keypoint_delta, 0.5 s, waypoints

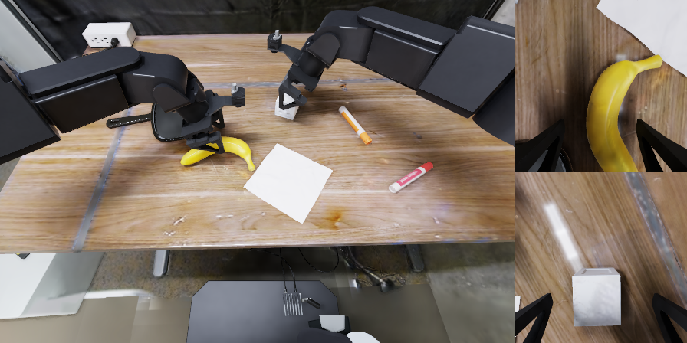R 82 400 461, -34 93 16, 40 -1 92, 99. L -87 417 331, 37 93 3, 7 0 -100, 71. Base. Camera 463, 0 87 50, 100 0 0

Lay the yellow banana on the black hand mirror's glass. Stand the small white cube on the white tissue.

R497528497500500499498500500 L500527501500499492501501501 B500500500
